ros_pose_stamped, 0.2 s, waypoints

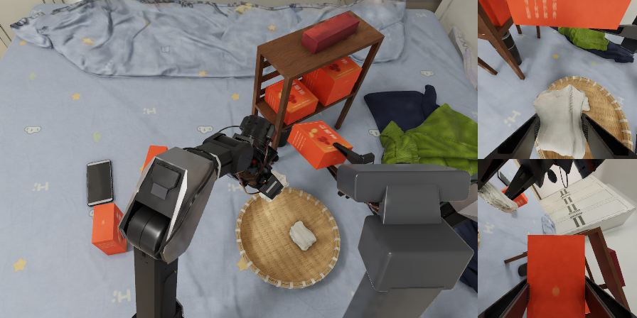R 391 -65 259, 86 48 -17, 31 -23 92, 49. L 346 84 203, 15 -46 -87, -80 -58 17, 44. Camera 0 194 876, 53 -4 -85, -4 -100 2
right_pose: {position: {x: 0.3913, y: -0.0653, z: 0.2587}, orientation: {x: 0.498, y: 0.580, z: 0.605, w: 0.222}}
right_gripper: {position: 0.0489}
left_pose: {position: {x: 0.3463, y: 0.0841, z: 0.2027}, orientation: {x: 0.871, y: -0.424, z: 0.173, w: 0.182}}
left_gripper: {position: 0.0440}

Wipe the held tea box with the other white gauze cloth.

right_pose: {position: {x: 0.4301, y: -0.0921, z: 0.2787}, orientation: {x: 0.395, y: 0.613, z: 0.603, w: 0.323}}
right_gripper: {position: 0.0051}
left_pose: {position: {x: 0.3155, y: 0.0655, z: 0.1427}, orientation: {x: 0.888, y: -0.448, z: 0.075, w: 0.070}}
left_gripper: {position: 0.0000}
